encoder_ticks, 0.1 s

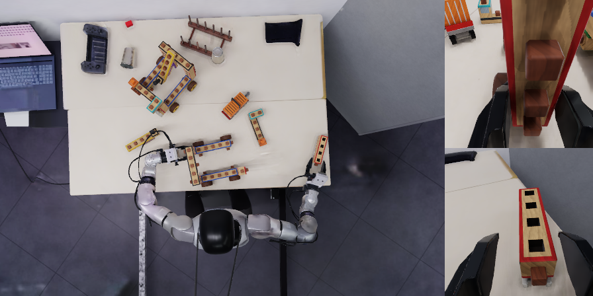R joints 24 -72 25 12 95 -47 7, 209 -443 71, 92 -33 -22, -35 -93 -5, 52. L joints -53 60 -73 36 -71 -30 -68, 301 108 76, 13 -95 -27, -99 -13 0, 31. Camera 240 -24 1505, 5 -1 -100, -9 -100 0
2316,1226,2338,2189,3127,1508,2130,52,1443,2736,1214,2461,1244,1703,1274,31

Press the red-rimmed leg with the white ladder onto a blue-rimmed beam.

2273,1262,2362,2266,3090,1541,2143,52,1443,2736,1214,2461,1244,1703,1274,0
